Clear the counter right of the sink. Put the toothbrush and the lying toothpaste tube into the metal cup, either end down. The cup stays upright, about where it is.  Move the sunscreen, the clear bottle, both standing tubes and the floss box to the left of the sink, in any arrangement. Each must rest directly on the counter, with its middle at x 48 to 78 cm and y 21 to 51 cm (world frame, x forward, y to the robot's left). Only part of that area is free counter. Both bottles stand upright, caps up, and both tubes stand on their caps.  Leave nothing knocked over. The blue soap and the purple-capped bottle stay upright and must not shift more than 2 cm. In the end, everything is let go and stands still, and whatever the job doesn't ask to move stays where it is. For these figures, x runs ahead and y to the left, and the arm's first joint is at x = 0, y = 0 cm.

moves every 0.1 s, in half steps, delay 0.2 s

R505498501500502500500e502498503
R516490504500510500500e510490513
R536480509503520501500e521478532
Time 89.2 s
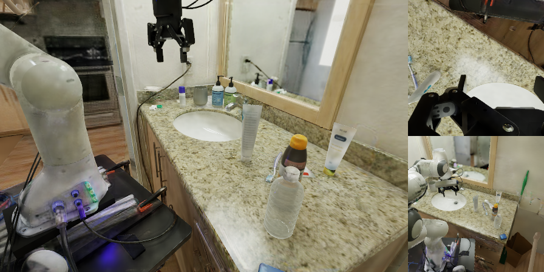C527 R476521407503600494417506556088e381455335

R564468513504534502500e538462552
R596458520505548504500e559448576
R625454526506560506500e583438597
R653454530506570506500e609434614
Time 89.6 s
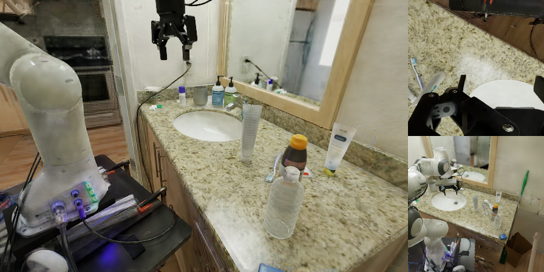C527 R480518407503600494423506563088e382453338

R678460529506578506500e633436626
R700470523504586507500e656446633
R720482514504592507500e676460635
R737496504504596507500e694480631
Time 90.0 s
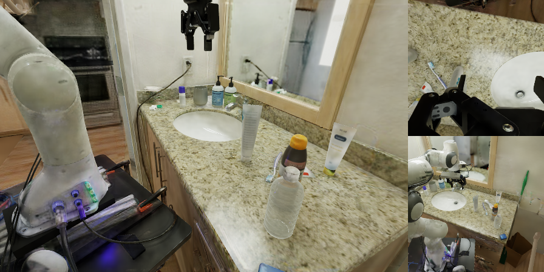C527 R499512409502600498448503586088e394446351

R748514490503598505500e710502622
R754532477503598505500e719524610
R753550464502598503500e723548594
R748566451502596503500e721570576
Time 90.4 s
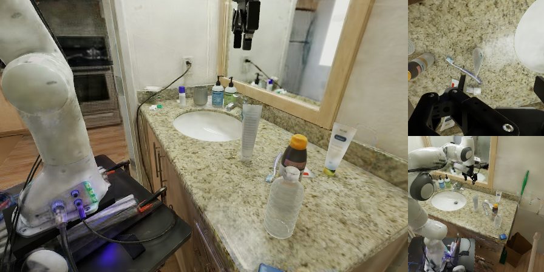C527 R529512407500600500493500600088e416442367

R736580439501592502500e714590559
R719592431500588500500e701606541
R700598426500582500500e685616525
R678600427499574498500e665622512
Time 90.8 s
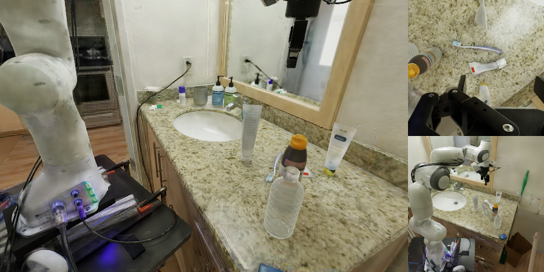C527 R562523398499600501540500592088e444449376

R654594430499566498500e644622503
R630586437499558498500e621616496
R608572447501548497500e598604493
R583556460501538497500e577588492
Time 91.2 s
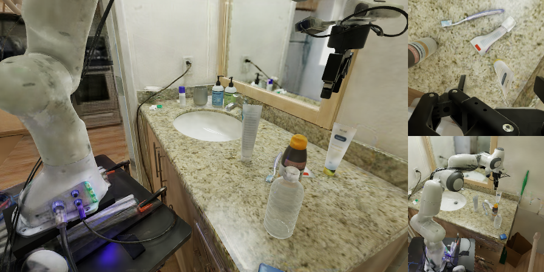C527 R585539385499600500570501571088e465463378

R560534476501526497500e553564494
R539512491501516497500e533542497
R526496501501510497500
R515488505502506499500
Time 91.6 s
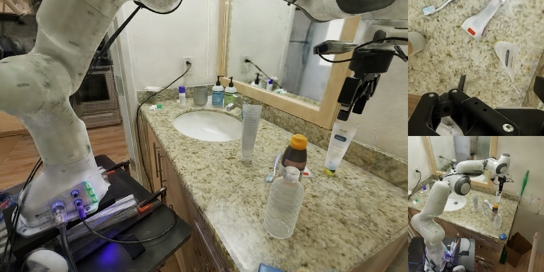C527 R595549378499600500581501558088e475474377

R509488504
R506492503
R504494502
R503496501
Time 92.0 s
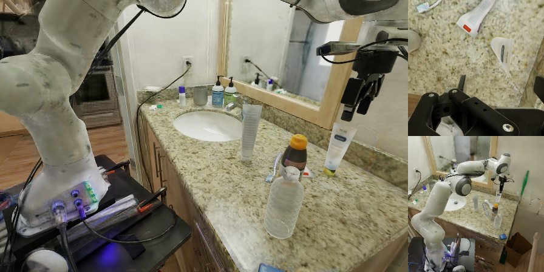C527 R597549378500600499582500557088e477476377

hold
hold
hold
hold
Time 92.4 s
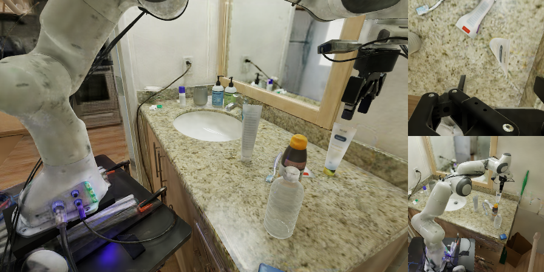C527 R598548378500600500583500556088e477477377

hold
hold
hold
R502514522500498500460
R504526542499498498460
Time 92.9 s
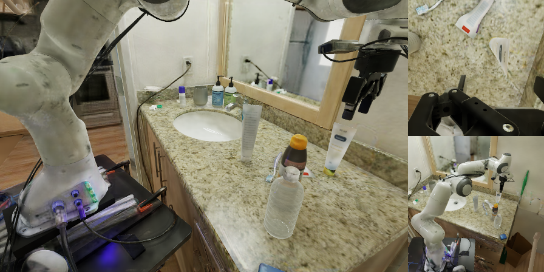C527 R598548378500600500583500556088e478477377

R505548548499496498460
R507566547499496498465
R508568530501498497474
R505566516501498497483
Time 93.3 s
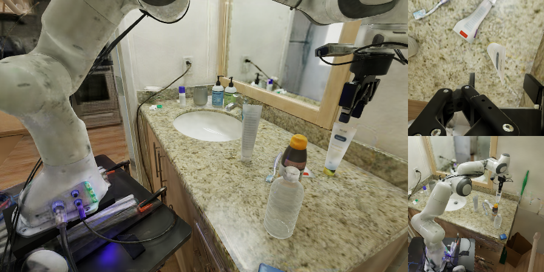C527 R598552382499600500583501556062e478479378

R503548505501500497492
R500534504
R499518505502500496460
R500510507502500496460
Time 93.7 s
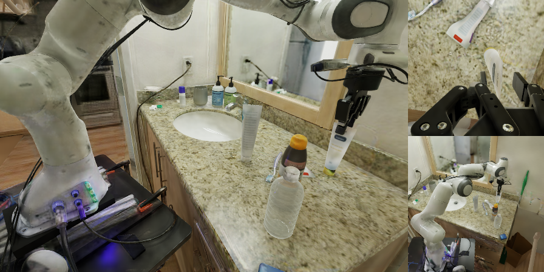C527 R599561384498600499582502557041e480482380

R497506506502500496461
R497504506502498496469
R497506506502498496479
R497506506502498496488
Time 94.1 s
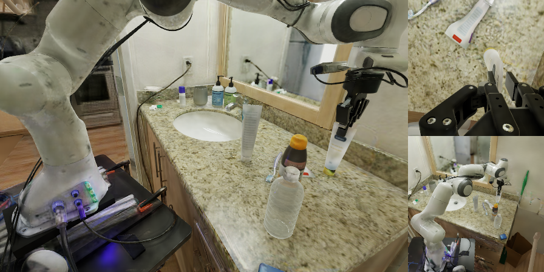C527 R599562384499600500582501557017e480482380

R493488504501498497493
R491472501500498500494
R473440493501498502494
R454410485
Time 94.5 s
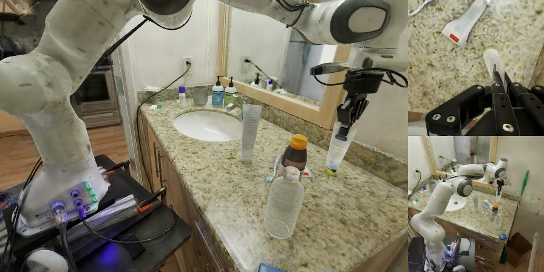C527 R600562385500600500582500557007e480481380

R426394477
R402392468
R382400461
R370410456496496505494
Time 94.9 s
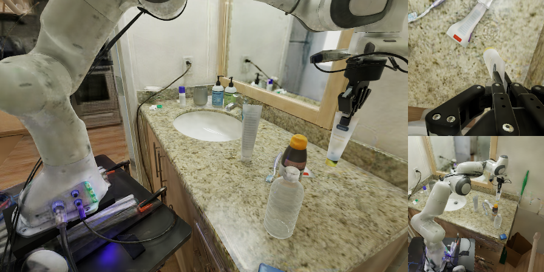C527 R597552384502600502583497556007e475475379

R394440465496496505494
R423466476495496503494
R453488484495496503494
R474500488494494501494
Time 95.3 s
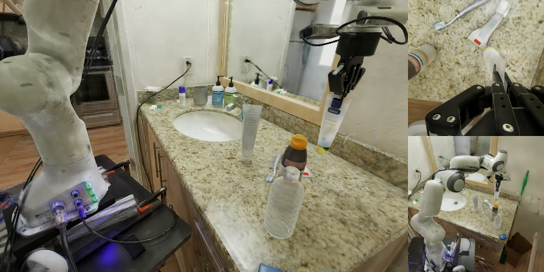C527 R584539380501600503583498555007e464462377

R488502488493494500494
R495498487493496500494
R496494489495496499494
R498490492
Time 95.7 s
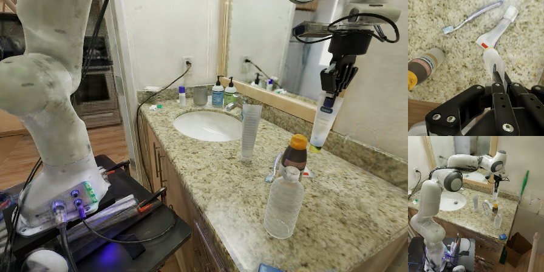C527 R580540380500600502583499556007e461459376

R500492496
R499494498
hold
hold
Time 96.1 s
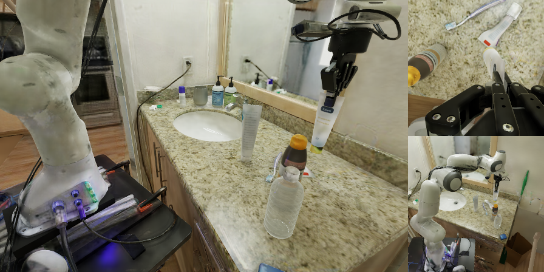C527 R580539378500600500582500557007e460458377

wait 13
R498504529501496502494e501502506
R481510609501480502494e491498524
R446522727504458502494e474490550
R447520706501462502494e475490545
R396526787501444502494e454482560
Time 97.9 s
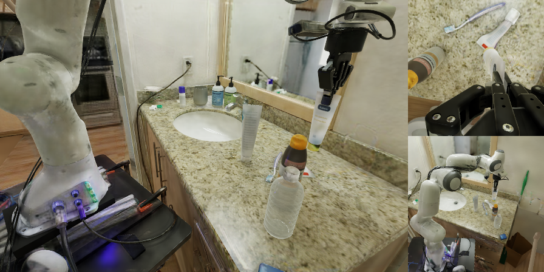C527 R578539385500600501579500561007e459458378

R413514695501460502494e460482538
R345516773503442501494e435472548
R376508687503458501494e446474530
R288514770503434501494e420468541
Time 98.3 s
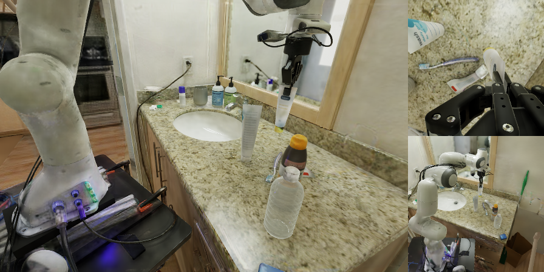C527 R567544426498600501561500580007e455458388

R333508685502450499494e435472524
R235514748502428499494e412468531
R301508662501448497494e432472515
R206514698501428497494e408468517
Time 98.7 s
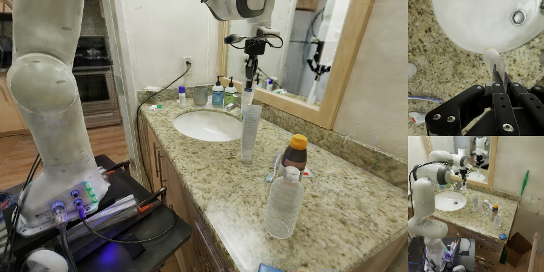C527 R541546464497600502534499594007e447455395

R285508623501448497494e431474506
R200514638500430496494e413472503
R288506581500450496494e436478494
R222510581500436496494e422476490
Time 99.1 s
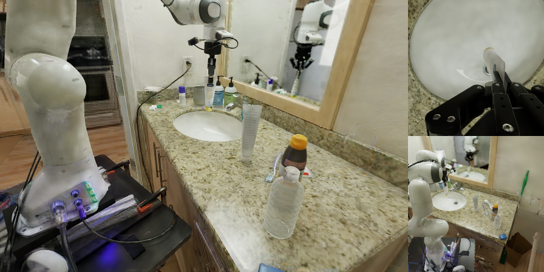C527 R503549495496600501501499600007e436452400

R195512562501432495494e418476483
R268508535501448495494e436480482
R286506515501452495494e443480478
R362500495501466495494e461484477
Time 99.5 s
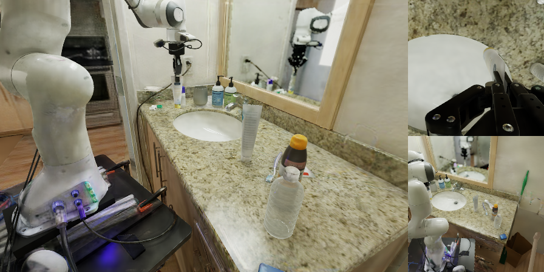C527 R460552511497600500469499595007e426450401

R426498488501480497494e476488479
R471496487501490497494
R500494488
R509494492
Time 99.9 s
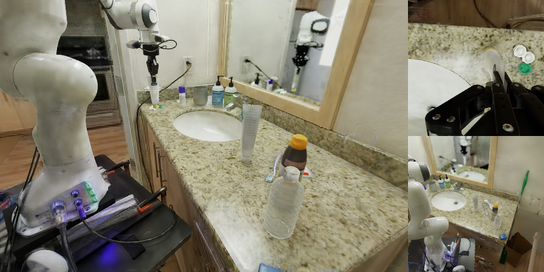C527 R435553513499600499452500588007e419448400

R509494492
R508494493
R508494493
R503496494
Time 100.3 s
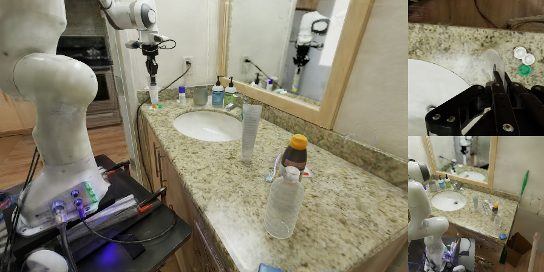C527 R435553512500600499451500587007e419448400

R501496495
R499498498
hold
hold
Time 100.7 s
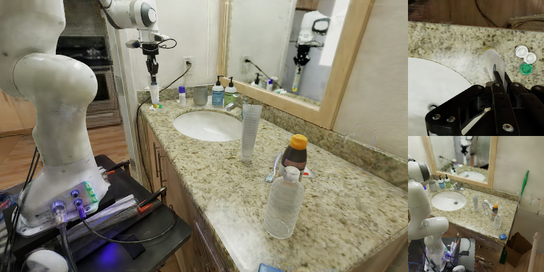C527 R436552511500600500451500587007e419448399

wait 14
R503514501
R508526498
R508540498501500502494
R509550495
R509544495
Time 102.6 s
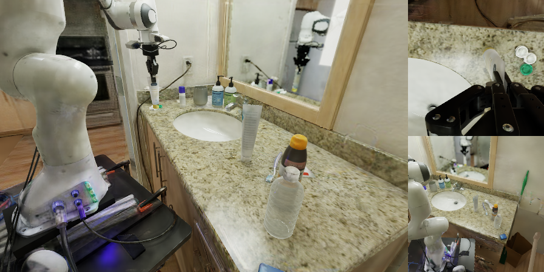C527 R436554511500600500451500587007e419448399

R506534494
R504520495
R504512495
R504506495500498500534
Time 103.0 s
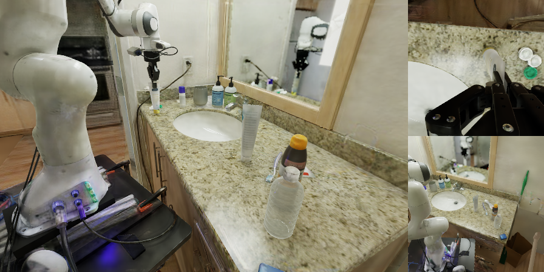C527 R437560511499600500451499587007e420449401

R504502495500498500534
R506502494500500500532
R506500494500500500523
R503478498500500500514
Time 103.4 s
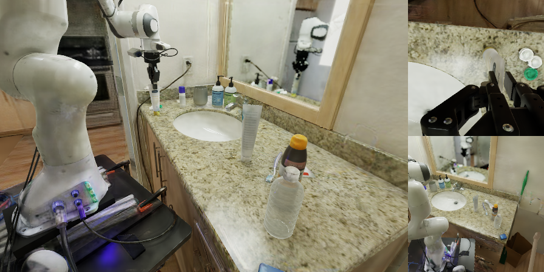C527 R437561511499600500451499587022e420449402

R499454503500502500505
R498426504
R497404499
R494420494
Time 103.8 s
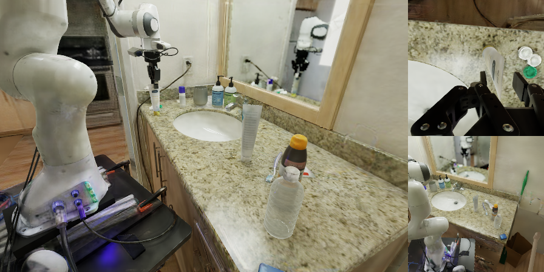C527 R437559512499600501451499587041e420449401

R492446491
R489474490
R488490491496500505500
R489494493494500506500
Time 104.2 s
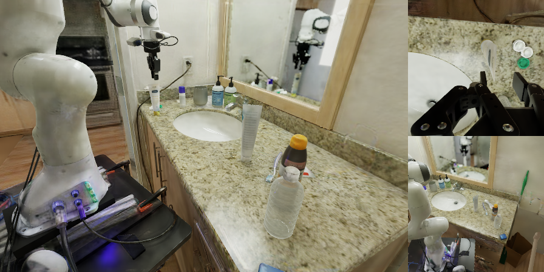C527 R438549513501600502451499587041e419447398

R489494493496500505500
R491494496
R493494500
R496494500
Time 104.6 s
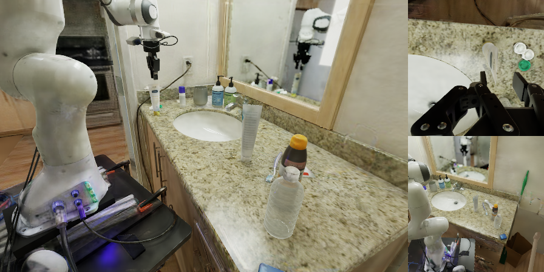C527 R438549512500600501451499587041e419447398

R498496501
hold
hold
hold
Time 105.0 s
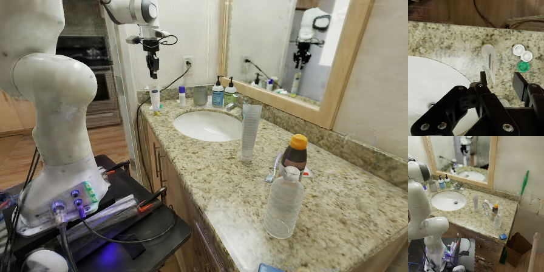C527 R437548512499600500451499587041e419447398

hold
R535500489500504500500e505500497
R631494455499516498500e518496483
R760486393498534497500e532490460
R737486397498530497500e528490460
R806478321497542495500e531486438
R699486361498530497500e514488450
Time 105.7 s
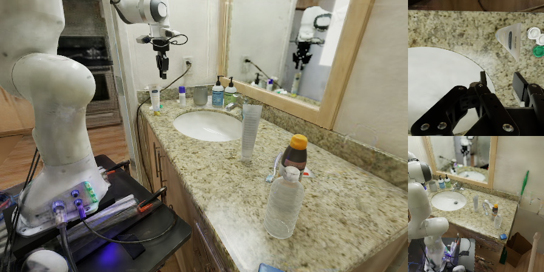C527 R456547506499600499459500591041e422447396

R749478273500542496500e511482428
R668486324500530496500e500486442
R715480226501544497500e497482420
R640486294499532498500e490486441
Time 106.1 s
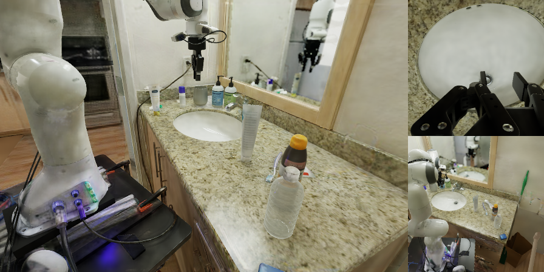C527 R496544482500600499477501597041e427446389

R657482212500542500500e486486425
R592488294502530499500e484488445
R590488240503538501500e477488434
R568490234504538500500e471488436
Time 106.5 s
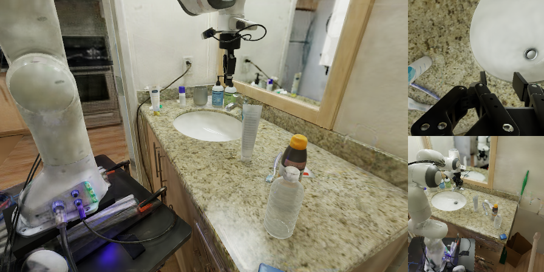C527 R525541445500600498497502600041e428444380

R540494300504528500500e475492450
R518496350504520500500e475494461
R495500433502510499500e480496477
R488504479
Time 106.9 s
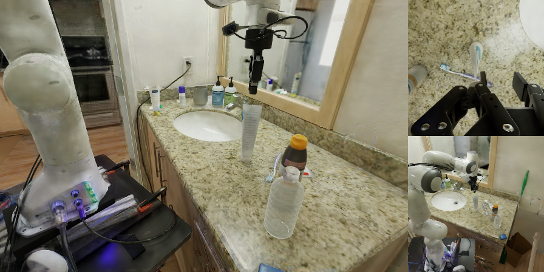C527 R538539408500600499515501599041e427443373

R487506498
R488508500
R491506496
R492504495
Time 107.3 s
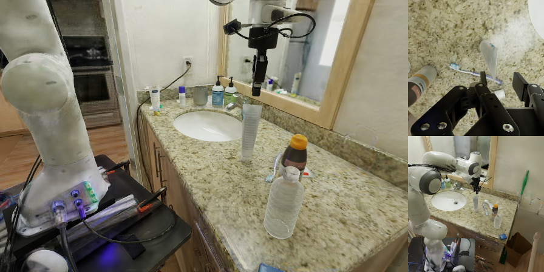C527 R538539403499600500517500598041e426443371

R497502495
R500500496
R503500498
R505500497
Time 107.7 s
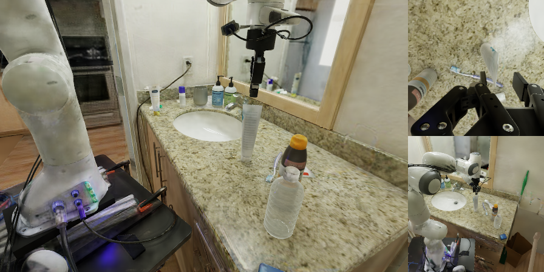C527 R536539403499600500518500598041e425443370

R506502499
R506502499
R504502500
hold
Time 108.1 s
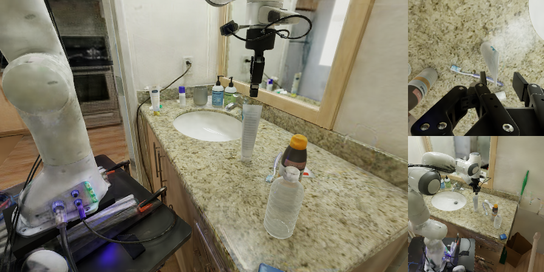C527 R536539403500600500518500598041e424443370

hold
R502530503501488502500
R504560507503478501500
R504574507503472501500
R504576507503478501500
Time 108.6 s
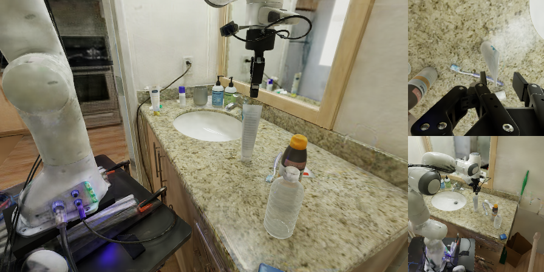C527 R536540403501600500517500599041e424443370

R504566507504486502500
R504546507504492502500
R504532507504496502500
R504518507504496502460
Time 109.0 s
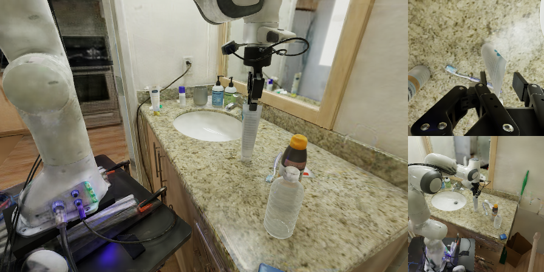C527 R536550403501600499508501600041e427443372

R504510507505496501460
R504506507505496501463
R503506505505496501472
R503506505505496501481
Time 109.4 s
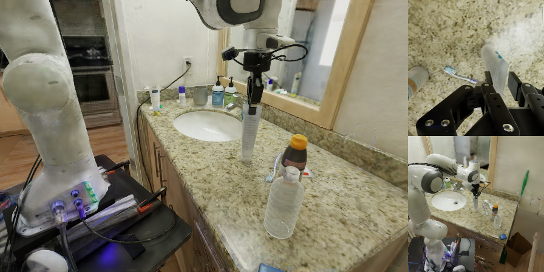C527 R537553403501600499507501600024e428444372

R501506506504498502491
R503492501504498502495
R503478498499496503495
R502450496499498503495
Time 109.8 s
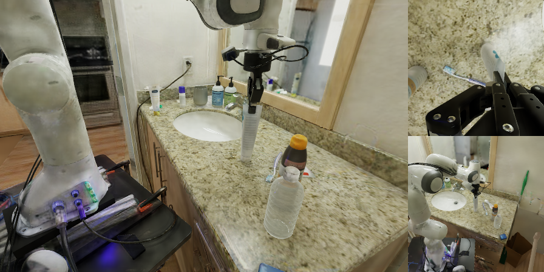C527 R537553403501600500507500600006e428444372

R502422499
R501426497
R499440498
R495462496
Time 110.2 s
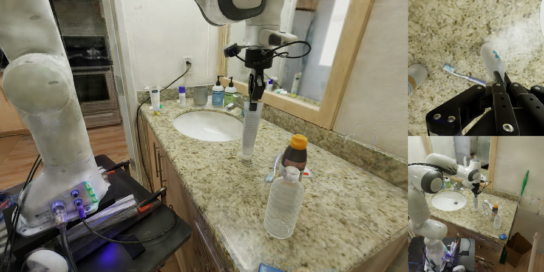C527 R537549403501600500506499600006e428443372

R495476496
R495482496
R495482496
R498482497
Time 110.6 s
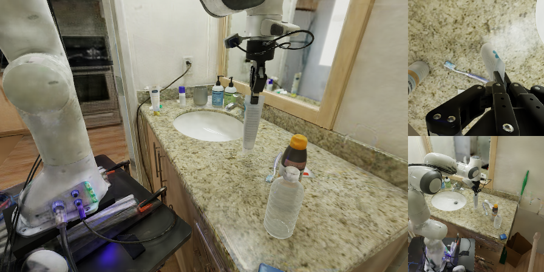C527 R538546403501600501506499600006e426443371

R498486497
R499490498
R499496498
hold
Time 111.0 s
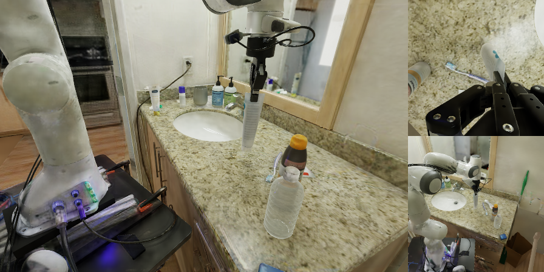C527 R537544403500600501506499600006e426443371

hold
hold
hold
hold
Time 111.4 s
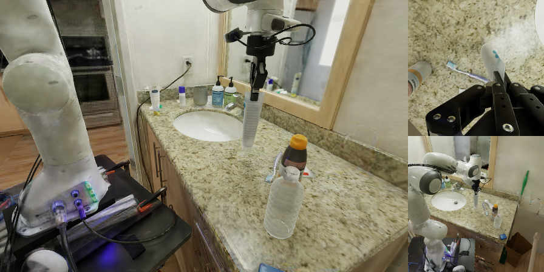C527 R537543403500600500505500600006e426443371

hold
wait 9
R499502531499492498495e505502509
R494498620496474498495e519506533
R471494750494450497495e536514569
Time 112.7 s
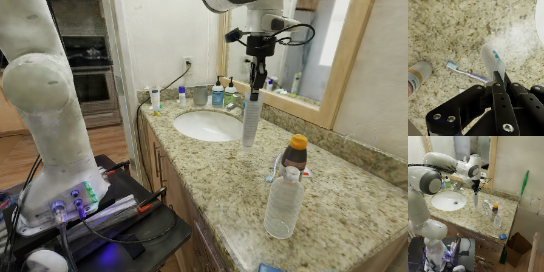C527 R537543403500600500505500600006e426443371

R477494725494456497495e538514564
R436498819494440497495e550524596
R454502720496456500495e542522575
R383504813496436500495e539534609
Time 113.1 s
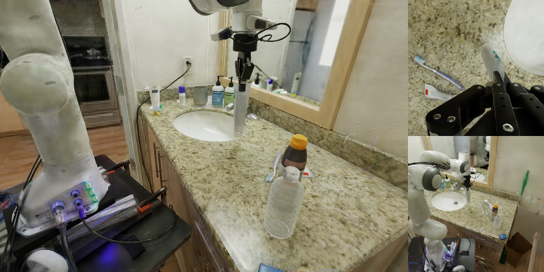C527 R531542432502600498485502599006e427444377

R411504730496452500495e529528588
R317506811496434500495e517540620
R363506720497452502495e515534591
R273508772499438503495e500546614
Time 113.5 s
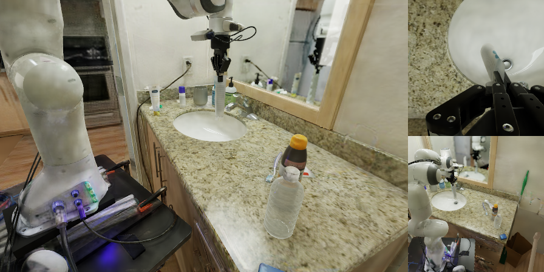C527 R513543472504600498458504591006e430447389

R340506685499458503495e500536586
R270506708500448504495e486544599
R343504639500464504495e493536574
R311504640501460506495e483540577
